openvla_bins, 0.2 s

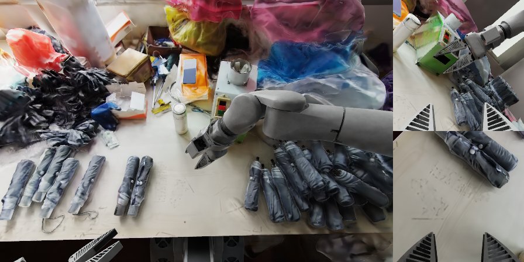R -12 101 655, -40 46 79, -51 -83 22, 58. L -214 281 455, 75 -44 49, 54 -1 -84, 59. Camera 798, 1 -48 -88

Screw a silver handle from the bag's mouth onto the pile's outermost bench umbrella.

148 121 127 124 140 146 125 128 127 128 128 128 128 127
